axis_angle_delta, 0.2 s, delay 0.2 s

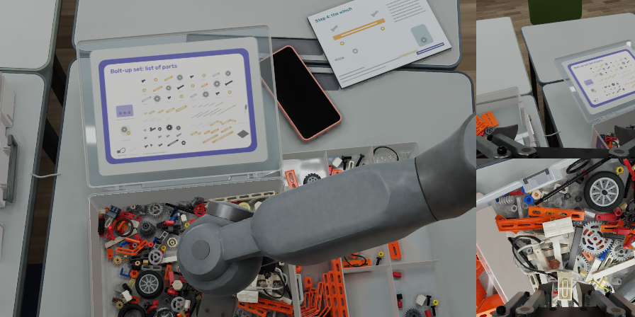R 355 46 60, 20 -15 -97, 35 93 -7, 26. L 304 438 322, 76 -31 -57, -39 -92 -1, 101. Camera 117 82 1223, 32 -2 -95, -6 -100 0

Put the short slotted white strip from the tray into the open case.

right position: 0.2 -0.1 3.4; rotation: 0.56 0.79 0.25 1.4; gripper: 2.6
